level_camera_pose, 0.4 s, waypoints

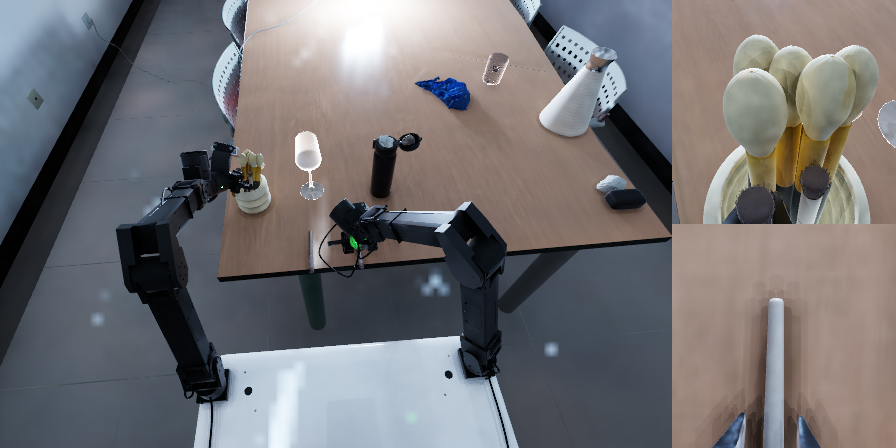R 47 862 530, -3 91 41, 99 -2 12, 24. L -292 749 692, 28 58 76, 94 -1 -34, 10. Camera 881, -1 82 57, 100 2 0
R512716382497591541599498512024 L427687423528558576594499466010

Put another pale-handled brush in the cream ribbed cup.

R511717383495591541599499513024 L427690422529558576594498466000
